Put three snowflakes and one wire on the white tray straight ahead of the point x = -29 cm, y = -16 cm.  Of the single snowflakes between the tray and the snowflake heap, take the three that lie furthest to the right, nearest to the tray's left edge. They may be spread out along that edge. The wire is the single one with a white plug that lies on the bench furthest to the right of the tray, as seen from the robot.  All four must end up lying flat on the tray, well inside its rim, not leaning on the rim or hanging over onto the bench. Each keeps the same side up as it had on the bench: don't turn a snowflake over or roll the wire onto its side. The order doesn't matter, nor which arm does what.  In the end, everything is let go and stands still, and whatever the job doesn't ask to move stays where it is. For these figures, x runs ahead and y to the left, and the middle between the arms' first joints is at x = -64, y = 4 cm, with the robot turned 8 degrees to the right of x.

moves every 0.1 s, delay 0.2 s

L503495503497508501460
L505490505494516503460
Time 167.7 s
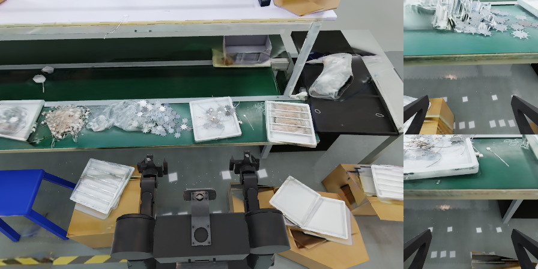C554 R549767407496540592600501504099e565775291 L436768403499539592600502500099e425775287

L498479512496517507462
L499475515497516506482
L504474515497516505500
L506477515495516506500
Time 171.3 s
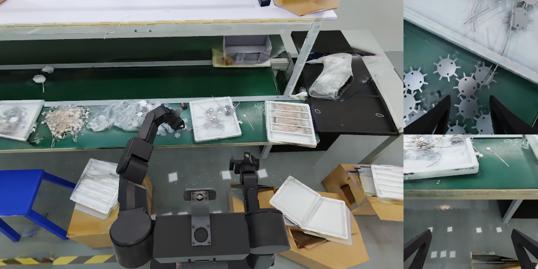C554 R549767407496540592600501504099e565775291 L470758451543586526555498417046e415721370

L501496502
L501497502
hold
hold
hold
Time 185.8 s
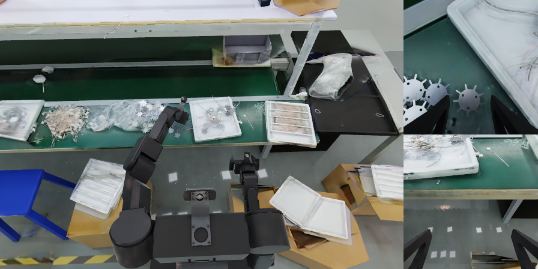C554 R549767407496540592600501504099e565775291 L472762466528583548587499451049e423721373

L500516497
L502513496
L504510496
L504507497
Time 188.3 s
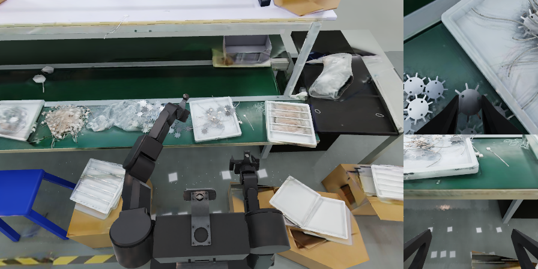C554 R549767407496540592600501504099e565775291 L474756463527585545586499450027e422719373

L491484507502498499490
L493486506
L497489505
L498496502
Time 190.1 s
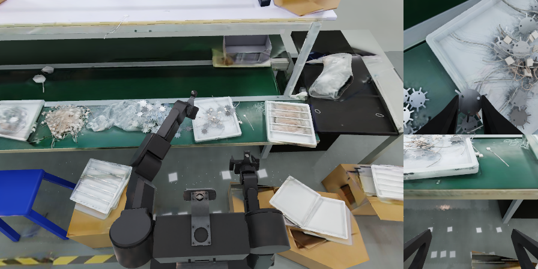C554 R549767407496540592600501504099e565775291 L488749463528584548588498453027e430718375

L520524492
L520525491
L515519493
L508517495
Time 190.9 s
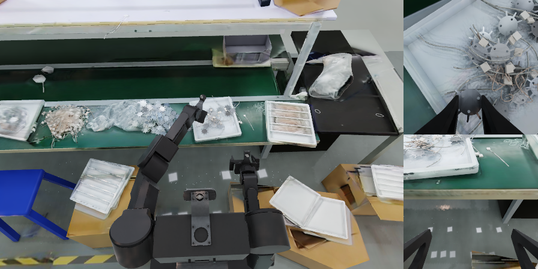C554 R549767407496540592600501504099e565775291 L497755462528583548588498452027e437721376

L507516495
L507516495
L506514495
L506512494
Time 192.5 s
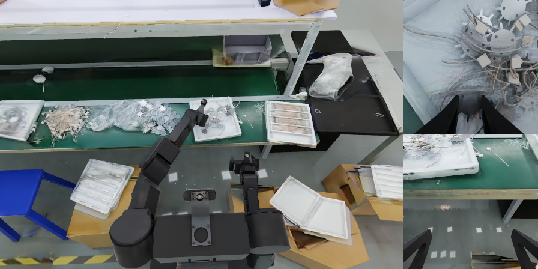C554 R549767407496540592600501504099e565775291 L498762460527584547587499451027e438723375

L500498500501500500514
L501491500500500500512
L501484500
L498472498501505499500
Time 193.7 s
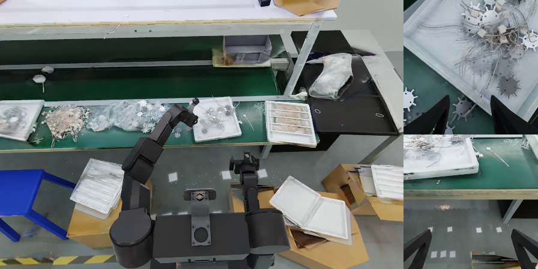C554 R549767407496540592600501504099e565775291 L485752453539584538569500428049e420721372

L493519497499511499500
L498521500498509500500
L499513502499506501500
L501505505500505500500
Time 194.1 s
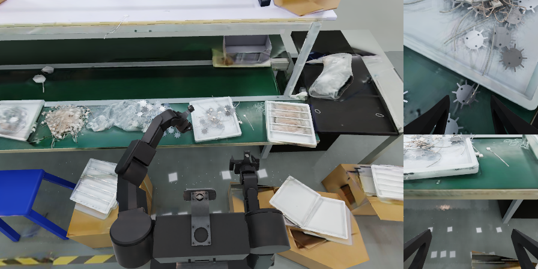C554 R549767407496540592600501504099e565775291 L479760449546584530556499417049e415722370

L502502505501505500500
L500504504500504501500
L500505503500504501500
L500502504
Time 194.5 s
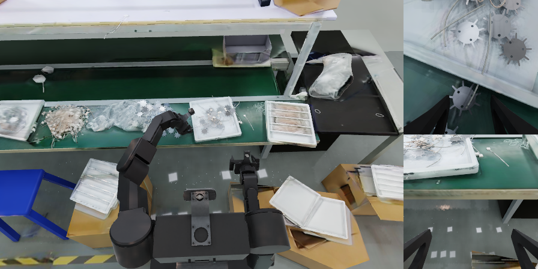C554 R549767407496540592600501504099e565775291 L480765449549584525548499412049e416720371

L501500504
L502503502
L502505501
L502504500
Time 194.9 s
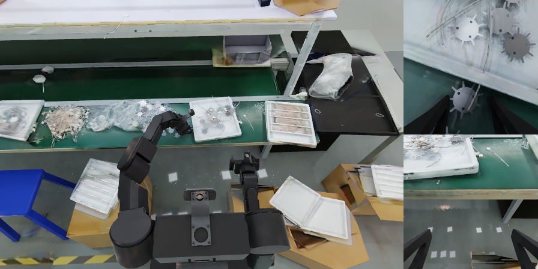C554 R549767407496540592600501504099e565775291 L479766449549584524546499411049e418719372

L502503500
L502503500
L502503500
L502503500
L501503500
L501503500
L502503500
L501504500500500500471
L501505500500500500471
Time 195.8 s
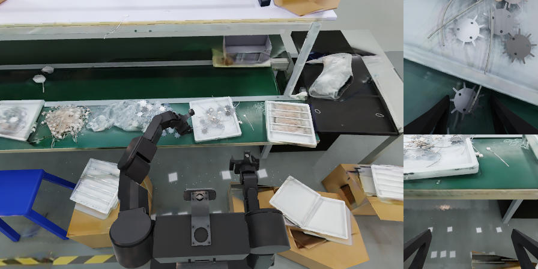C554 R549767407496540592600501504099e565775291 L480766450549583525546500411049e418719372

L502505498499501501482
L503504498499501501494
L498501498499500500494
L493498498499500500494
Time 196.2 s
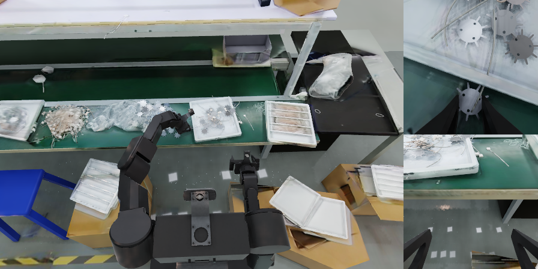C554 R549767407496540592600501504099e565775291 L479766450550583526546500411026e418718372

L485497499499500500504
L478496500
L475490504
L477485506
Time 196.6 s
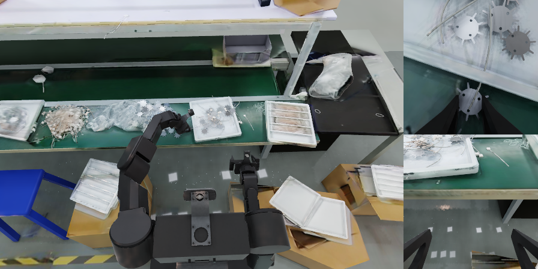C554 R549767407496540592600501504099e565775291 L478766449549584523544499410026e417718372

L485473506
L492461506
L498456507504499498500
L501458506504500498500
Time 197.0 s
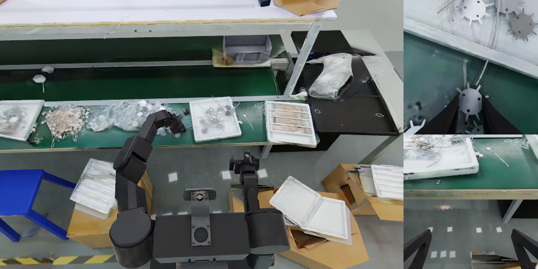C554 R549767407496540592600501504099e565775291 L472764448548585521545497411026e414717371

L499472504503500498500
L497483505503499498500
L495490504
L496491503
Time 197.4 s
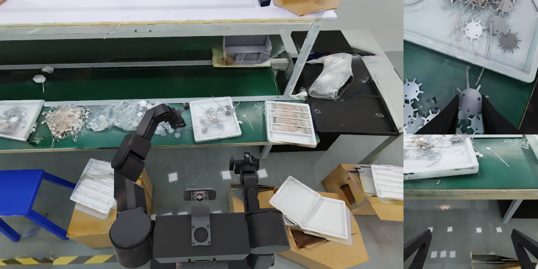C554 R549767407496540592600501504099e565775291 L472754449548585523545498411026e412714372

L496491503
L496491503
L496493503
L499495502
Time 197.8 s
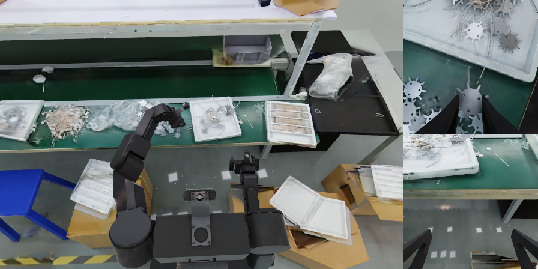C554 R549767407496540592600501504099e565775291 L472753449548584523545499411026e412714372

L501495501
L501496501
L500498501
L500499500
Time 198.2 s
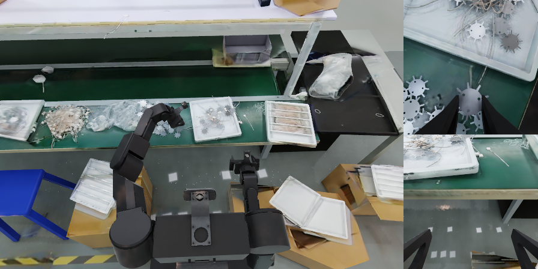C554 R549767407496540592600501504099e565775291 L471752450549584524546499411026e411714371

hold
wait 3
L513500498500498500500
L527500495500496500500
L541500490500498500500
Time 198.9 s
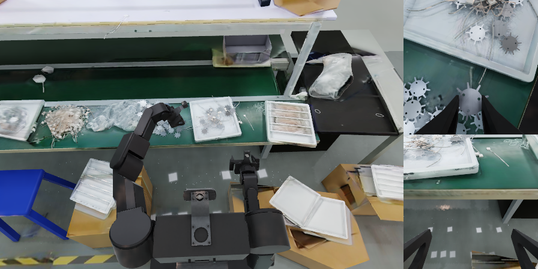C554 R549767407496540592600501504099e565775291 L471751450548584525547499412026e412714372

L551506486499500500500
L546507487499500500500
L542505488500499500500
L540506489500498501500
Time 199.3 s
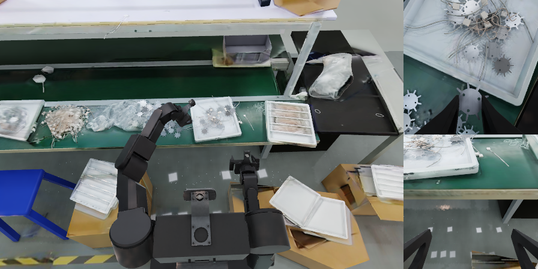C554 R549767407496540592600501504099e565775291 L483749450547583529553499416026e416717372

L541507487499499501500
L544508486499500500500
L543510487499499501500
L540513487499499501500
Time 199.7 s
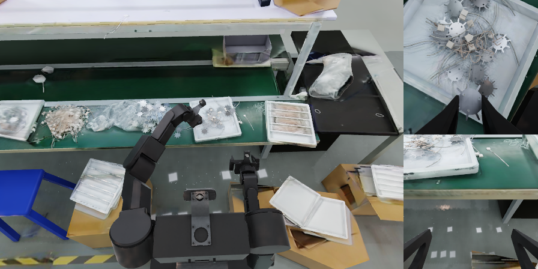C554 R549767407496540592600501504099e565775291 L496748448546583532558499419026e424719374

L531520488499499501500
L519526490
L511529492498499501500
L508527494498498502500
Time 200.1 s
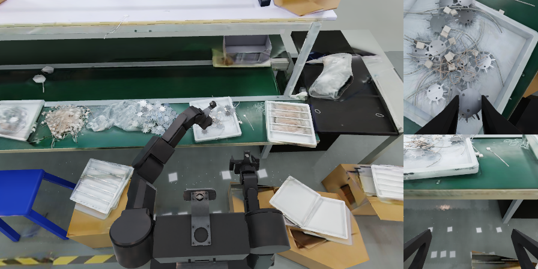C554 R549767407496540592600501504099e565775291 L508750447545583534561500421026e432721375

L509521493
L509519493
L506519495
L504520495
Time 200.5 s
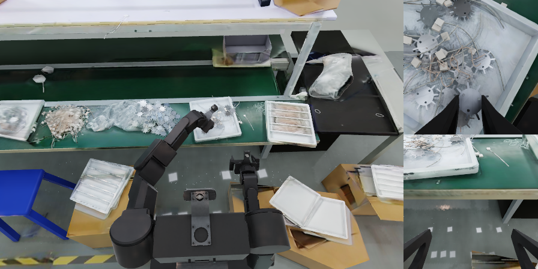C554 R549767407496540592600501504099e565775291 L510755446544583535563500422026e433724374

L504521494
L505521494
L505519494
L505516494
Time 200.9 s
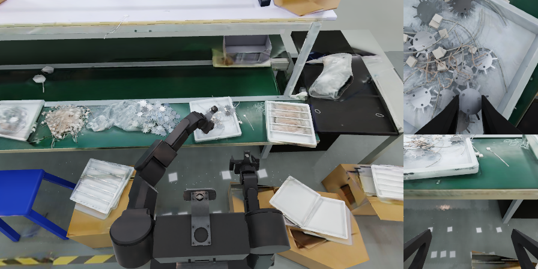C554 R549767407496540592600501504099e565775291 L510758446544583535563500423026e434725373

L505513494
L505512494
L505512494
L505512494
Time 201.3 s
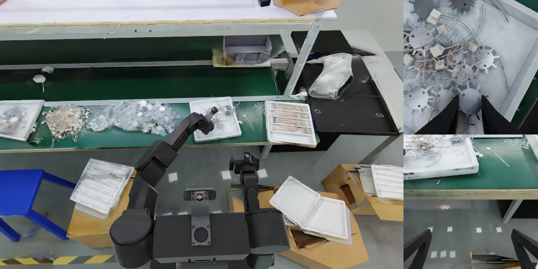C554 R549767407496540592600501504099e565775291 L509759446544583535563499423026e434725373

L504510495
L501505498
hold
hold
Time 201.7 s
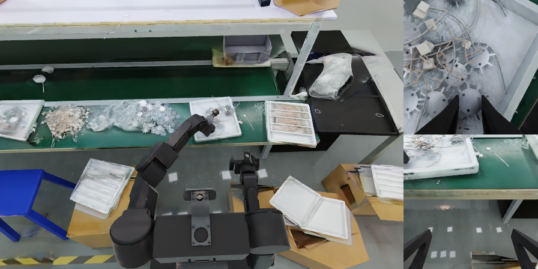C554 R549767407496540592600501504099e565775291 L511762445543584534563499422026e435726373

hold
R501488508497499500460 L500500500500499500515
R503475516494498499460 L500500500500499500515
R504471517500498499460 L501500500500500500511
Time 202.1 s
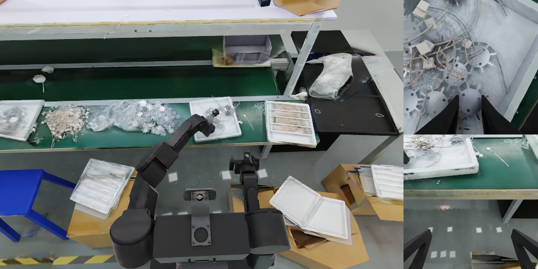C554 R549768406496542591600501504092e565775292 L511762445543584534563499422028e435726373

R506467518502499498471 L501495499
R506475516496499499487 L501490499
R507464526498498499500 L502486500
R507471520 L502486502
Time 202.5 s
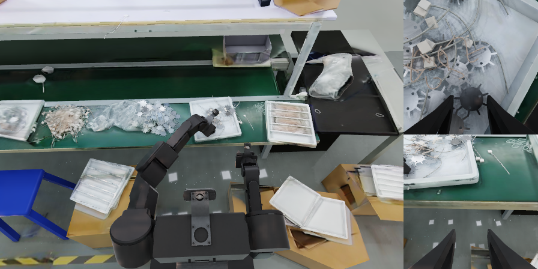C554 R549760411494549587600501506037e567774302 L510762445542585533563499423040e435726373

R509484521498500499500 L502480502
R509493525494499499500 L501472502501499498500
R511481538497499499500 L501464503502498497500
R509484525 L501469505503499497500
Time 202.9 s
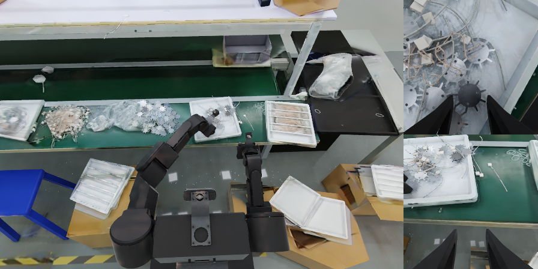C554 R550751419492552585600501508035e569772315 L510761443540586532563499423040e435726373

R508496524497499499500 L489474502503496498529
R509503529494499499500 L476477498501493499529
R513498540494500498500 L468475496502493498517
R507494527497499499500 L476486497502495498500e475498497
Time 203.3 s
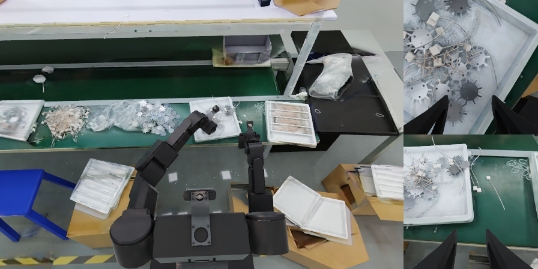C554 R552747430491555583600500510035e571767327 L509753443540585535567499425059e433725373

R507502525496499499500 L477491495501495498500e474499495
R509506529494498499500 L471492492501494501500
R511503539493499499500 L465489492502493499500
R510497527497500499500 L474494494501496499500
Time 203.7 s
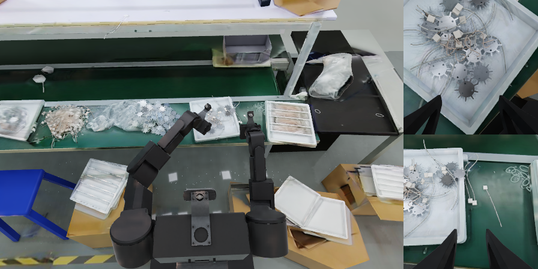C554 R553746441490559580599500512035e572762338 L499749441537585538573499432068e425726371

R509503525496499499500 L473494494501495499500e475497493
R509509529494499499500 L470490494501493499500e471494493
R513505539494500499500 L462490491502493501500
R510499526497500499500 L474492495501496500500
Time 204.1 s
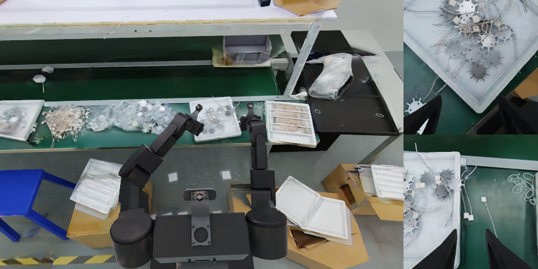C554 R555746453489563577599500514035e573755348 L489747438535584541579498438068e416727368

R510511522495499499500 L479494492501497499500
R510522525494498499500 L473493492500494499500e475492491
R512525532492500499500 L463491492501492499500e467489489
R511512520495501499500 L471493496502495502500
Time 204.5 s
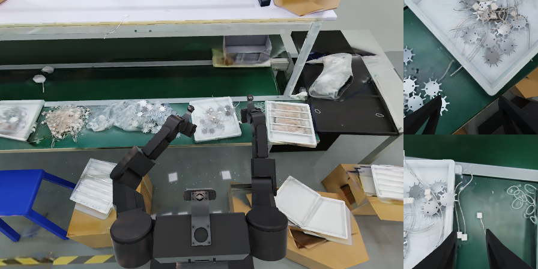C554 R557748464488566574599500516035e574747356 L480746435531584544583498444068e408726364

R508518509494500499500 L483489496502496500500
R506524504495499498500 L490490495501495499500
R507528504494499498500 L485491495501494499500e484486497
R507517504496500499500 L483494497501495500500e482483497
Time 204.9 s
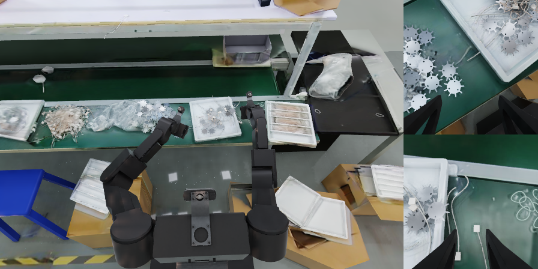C554 R558754471487571570598501518035e574740362 L470745433527584546588499452068e400724361

R507510504496500499500 L487495498501498502500
R506508503496499498500 L497489502
R506508502496499498500 L500490501
R506508502497500499500 L500491502e494484504
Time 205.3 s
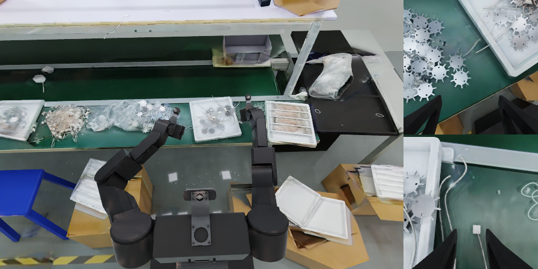C554 R558761472486575565598501519035e574738364 L465745432524585547590498457068e396721360

R506506501498500499500 L500491502e494481504
R506505501496500498500 L495490502503501502500
R505505502495499498500 L495494502
R505504503495499498500 L498499500
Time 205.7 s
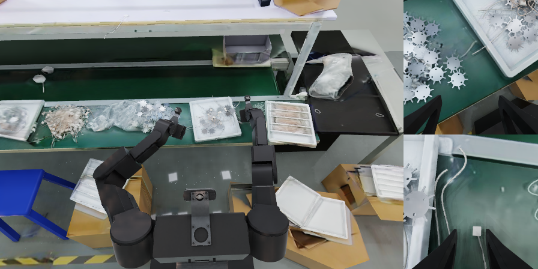C554 R558765473486577562598501521035e574736365 L466744432524585547590499456068e396718361

R505502501497500499500
R504502500 Le497490502
R503501500 Le498490502
R503500500 L499498500
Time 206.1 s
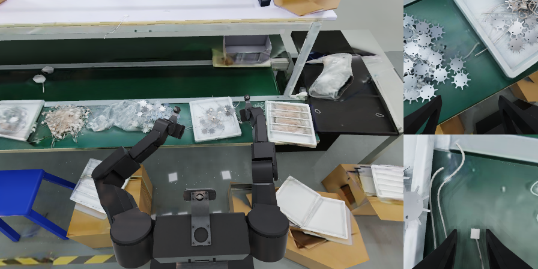C554 R558766473486580558598501522035e574733367 L466743432525584549590499456068e395717361

R503499500
R503499500 L502501500
R503499500
R503499500
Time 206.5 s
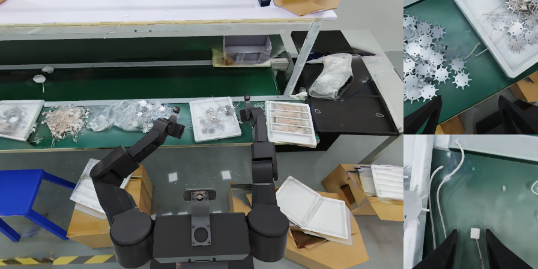C554 R558766473486580558598501522035e574733367 L465743432524584549590500456068e394715361

R503499501
R503499500
R502499500
hold
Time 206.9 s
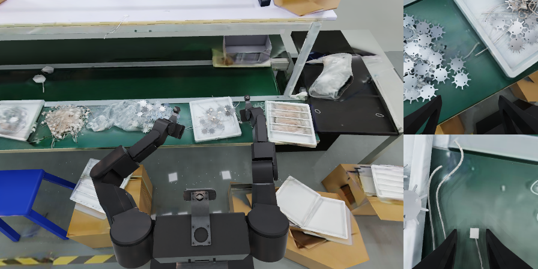C554 R559766473486581558598501522035e574733367 L465743432524584549590500456068e394715361

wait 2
R500503500
R500505500
R500505500500500500465
R500505499499500500465
R499505498499500500479
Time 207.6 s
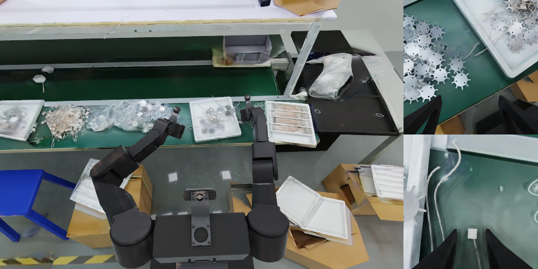C554 R559766474487580558598500521028e574733367 L466743432524584549590500456068e394715361

R498504499499499500489
R497496499499499500489
R498488499499500500489
R498471500
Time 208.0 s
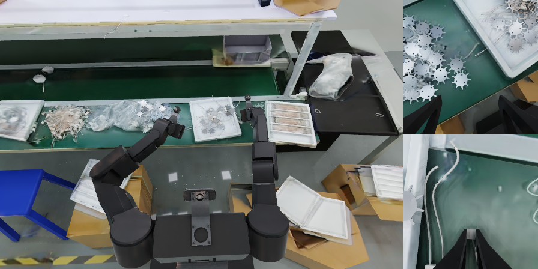C554 R560766474487581558598500522011e574733368 L466743432524584549590500456068e394715361

R497457502
R498451505504500502490
R499453506504500502490
R500472503503500501490
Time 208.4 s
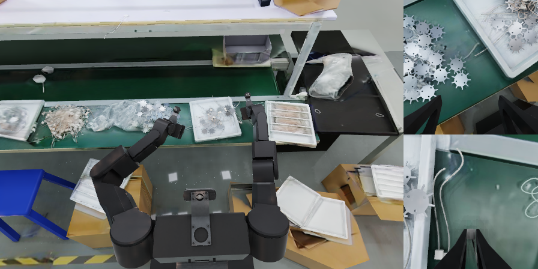C554 R559759472488583555598499522011e574732368 L466743432524584549590500456068e394715361

R501488502
R500498500
hold
hold
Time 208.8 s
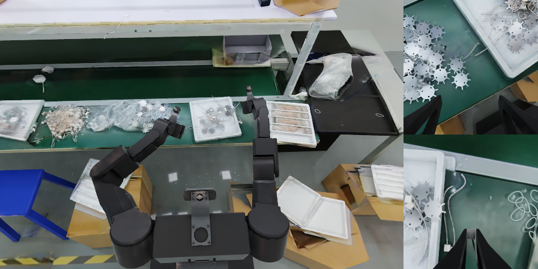C554 R559749473488581557597499522011e574729370 L466743432524584549590500456068e394715361

R486499498500497502490
R470498496501494502490
R471497497501495501490
R461502496501494501490
R453504495500493501490
